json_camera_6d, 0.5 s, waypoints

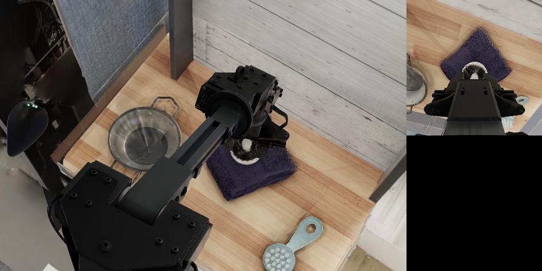R 58 11 776, 1 41 91, 97 24 -11, 35. Camera 764, 0 -41 -91
{"arm": {"position": [0.058, 0.011, 0.776], "rotation": [0.261, -0.883, 0.390, 0.965, 0.235, -0.112], "gripper": 0.035}}

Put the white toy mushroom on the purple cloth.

{"arm": {"position": [0.050, -0.003, 0.715], "rotation": [0.268, -0.880, 0.391, 0.963, 0.243, -0.114], "gripper": 0.056}}
